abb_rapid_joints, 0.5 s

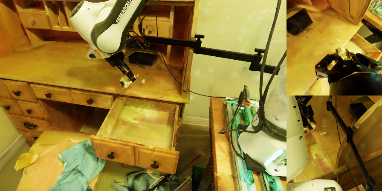R joints -16 28 3 -112 -30 119 -35, 504 -210 102, -35 -37 -86, -70 72 -2, 33. Camera 282 418 509, 20 -77 -61, -97 -25 0
MoveAbsJ [-15.6,27.7,3.4,-111.9,-30.2,119.5,-35.2], vmax, fine, tool0;
g_MoveTo 32.5;

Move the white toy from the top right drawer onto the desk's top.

MoveAbsJ [-19.5,37.8,0.8,-95.6,-23.1,112.0,-35.6], vmax, fine, tool0;
g_MoveTo 0.3;
